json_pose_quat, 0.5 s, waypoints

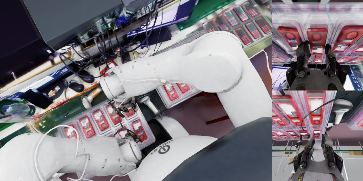R 292 24 94, -33 2 -94, -4 -100 -1, 23. L 181 117 24, 13 -2 -99, 3 100 -2, 49. Camera 235 25 849, 16 -10 -98, -51 -86 0
{"right": {"position": [0.292, 0.024, 0.094], "rotation": [0.007, -0.986, 0.017, 0.169], "gripper": 0.023}, "left": {"position": [0.181, 0.117, 0.024], "rotation": [0.067, 0.015, 0.998, -0.009], "gripper": 0.049}}

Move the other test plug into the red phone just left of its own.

{"right": {"gripper": 0.024}, "left": {"position": [0.177, 0.118, 0.023], "rotation": [0.063, 0.016, 0.998, -0.009], "gripper": 0.007}}
